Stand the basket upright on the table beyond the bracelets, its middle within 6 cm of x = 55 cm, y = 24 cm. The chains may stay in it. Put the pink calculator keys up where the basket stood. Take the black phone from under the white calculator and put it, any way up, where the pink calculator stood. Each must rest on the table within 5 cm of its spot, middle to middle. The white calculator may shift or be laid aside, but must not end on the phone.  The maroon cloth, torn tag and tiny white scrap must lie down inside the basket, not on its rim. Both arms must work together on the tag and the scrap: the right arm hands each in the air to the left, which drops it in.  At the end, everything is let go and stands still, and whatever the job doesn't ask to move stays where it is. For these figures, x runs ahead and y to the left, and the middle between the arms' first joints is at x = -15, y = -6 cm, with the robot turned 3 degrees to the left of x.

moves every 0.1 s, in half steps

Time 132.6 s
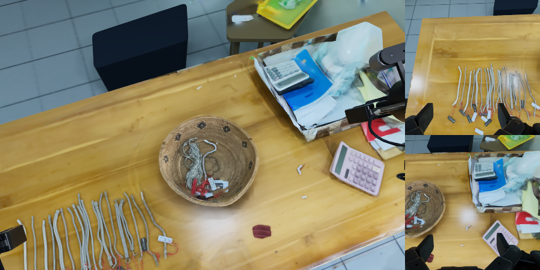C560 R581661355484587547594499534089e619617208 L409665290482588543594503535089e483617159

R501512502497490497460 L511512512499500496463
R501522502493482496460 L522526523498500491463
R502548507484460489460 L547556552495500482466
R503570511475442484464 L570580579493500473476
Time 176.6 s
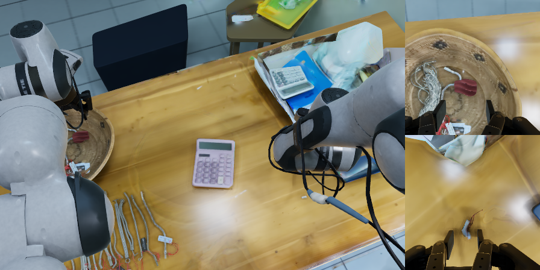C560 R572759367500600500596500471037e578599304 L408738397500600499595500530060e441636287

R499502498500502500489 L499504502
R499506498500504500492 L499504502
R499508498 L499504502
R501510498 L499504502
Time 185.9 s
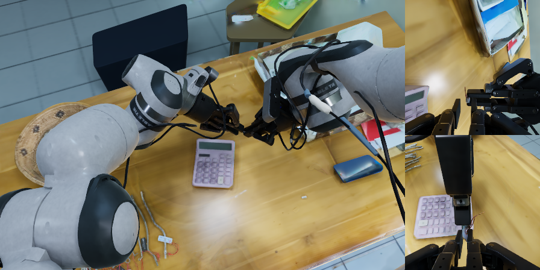C560 R532735384436577509514500599011e588597303 L528731384576564490563423492020e451634287

R501502496 L514510502
R501502496 L514508502
R501502496 L512508503
L510508503
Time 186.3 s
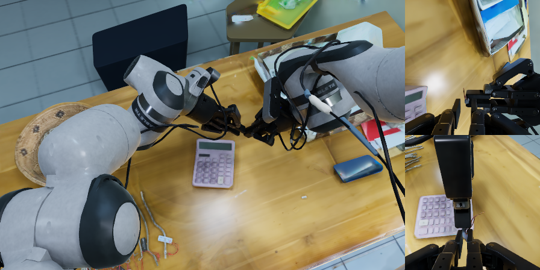C560 R532735384436577509514500599011e588597303 L528732384576564490564423492020e452634287

L509506505
L507506504
L507506504500500500480
L507506504500500500480
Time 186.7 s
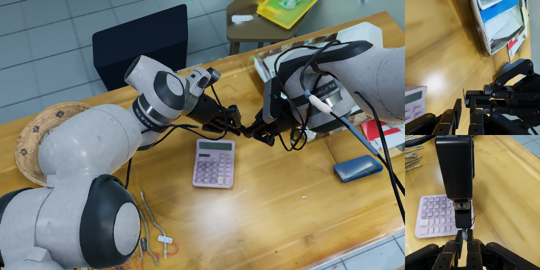C560 R532735384436577509514500599011e588597303 L529732384576564490564423491012e452634287

L507506504500500500483
L503506505500500500493
L503504505
L503504505
L503502505
L503502505
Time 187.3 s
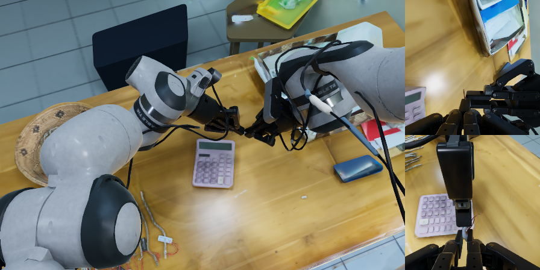C560 R532735384437577509514500599011e588597303 L529732384576564490564423491003e452634287

R496500501 L501502504
R494500500 L501502504
R494498498 L499502504
R492498498 L499502504
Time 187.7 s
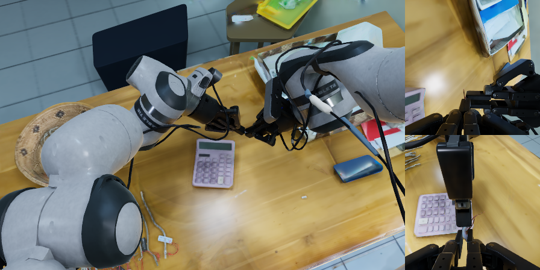C560 R533735384437577509514500599011e588597303 L530732384576564490563423491003e452634287

R492498498 L497502503
R492498498 L498502501
R492498498 L498502501
R492498498
R492498498
R493500496
R495500496
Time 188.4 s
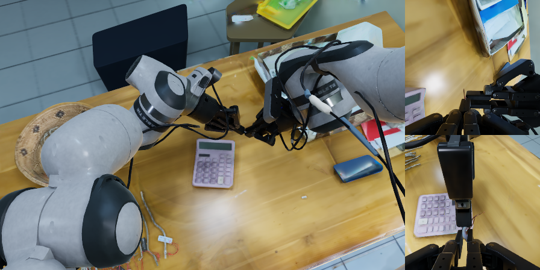C560 R532735384437577509514500599011e588597303 L529732384576564489563423491003e452635288

R495500496
R495500496
R495500496
R495500496
R495500496
R495500496
R497500497
R497500497
R497500497
R497500497
R497500497499498502515
R497500497499498502515
R497500497499498502515
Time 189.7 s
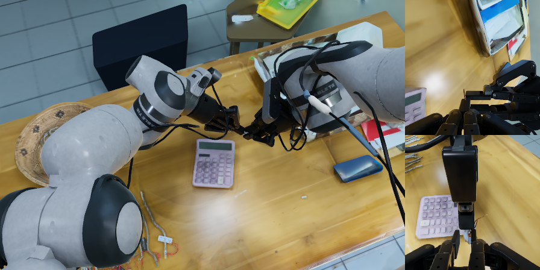C560 R531735383436577508513501599023e587597303 L529733384576564489563423491003e452635288

R503500503500500500506
R508500507
R508500507
R508500507
R508500507
R508500507
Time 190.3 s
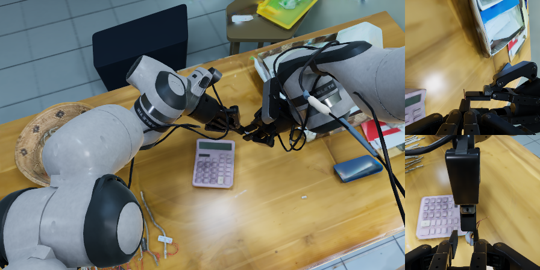C560 R531735383436577508513501599026e587597303 L530733385576564489563423491003e453635288

R507500506
R505500504 L497498497
R503500503 L495498496
R503500503 L495498496
R512510501 L495498496
R523518501 L495498496
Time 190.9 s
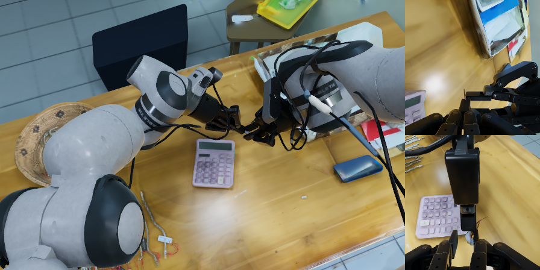C560 R532735384436576508513501599026e588597303 L530733385576564490564423491003e453635288

R549536490501500496500 L475500495498498501498
R573554480500498492500 L456500495497496503498
R598558444500490473500 L407502495496492505498
R615554415500484456500 L367504492498488508498
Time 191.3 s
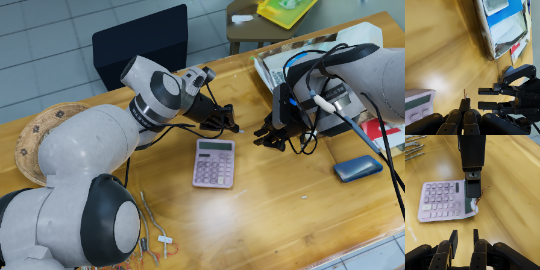C560 R541740380440580506510500600026e589596303 L524734387576565492565424494003e450635287

R624544393501478440500 L337500487497484510498
R623526380503478434500 L324496481499484512498
R621510373504478430500 L325494477499486512498
R620504371506478431500 L331492473500486513498
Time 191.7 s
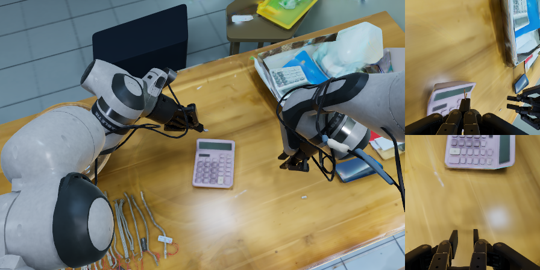C560 R559747364469595497495501600026e589594296 L497736389573569499569427502003e442631284

R612518381508482438500 L337494473500488513498
R603538393510484445500 L340496471500488513498
R573554424509490461500 L339496473499488512498
R544566450509496476500 L339498473499488510498
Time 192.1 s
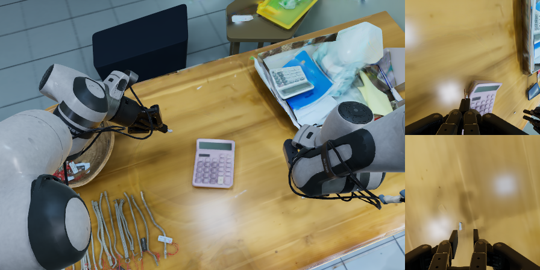C560 R575753349497600497485503599026e591591290 L472736389568573506572432510003e435627281

R517556478507500490500 L338496475499488510498
R501546496507502498500 L341496474499490510498
R494530507506502502500 L343496474497490510498
R492518512506502502500 L345494475497490510498
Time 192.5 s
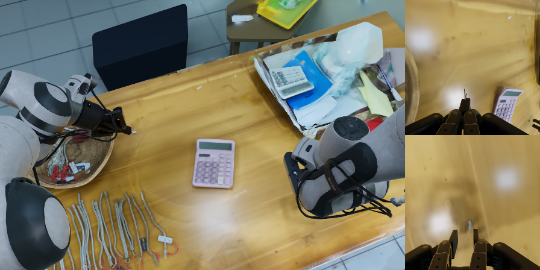C560 R577758345500600497484503599026e590593295 L446738388562577513575437517003e429626278

R492510512506502502500 L346492479498490508498
R492506514506502502500 L346492484498490508498
R492504514506502502500 L369508486498492506498
R492504514506502502500 L393526489497496503498
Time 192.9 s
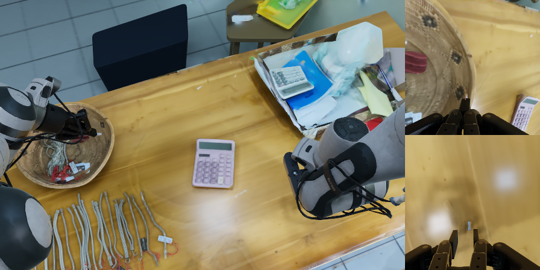C560 R577758346500600498484502599026e590593296 L422738386556581518577441524003e423627276

R493506510 L435556493
R496506507 L466580496
R497504503 L488586499499506496498
L493580502501508496498
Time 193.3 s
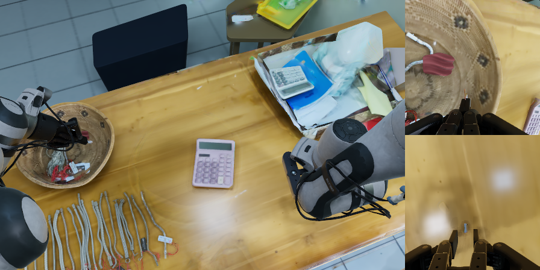C560 R576759347500600500485500599026e589594297 L415748385555581517577442527003e420632278

L492558506502506499498
L491538508502506499498
L493518508
L494508507502506499498
